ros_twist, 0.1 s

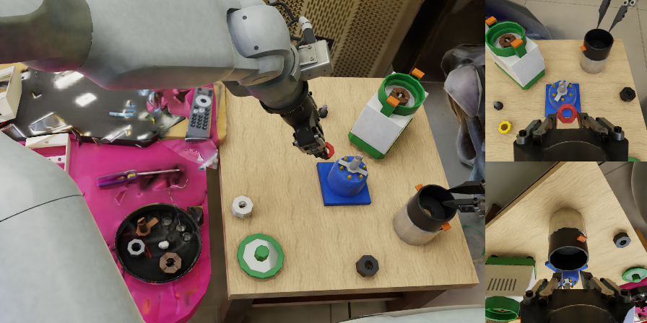R 365 -274 138, 37 51 -78, -80 60 1, 27. L 454 -69 147, 1 -54 -84, -100 -2 0, 29. Camera 3 205 869, 50 -16 -85, -9 -99 14

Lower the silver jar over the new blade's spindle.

right_twist: {linear: {x: -0.040, y: -0.047, z: -0.019}, angular: {x: -0.08, y: 0.07, z: -0.10}}
right_gripper: {position: 0.028}
left_twist: {linear: {x: 0.010, y: -0.071, z: -0.013}, angular: {x: -0.03, y: 0.02, z: 0.00}}
left_gripper: {position: 0.000}
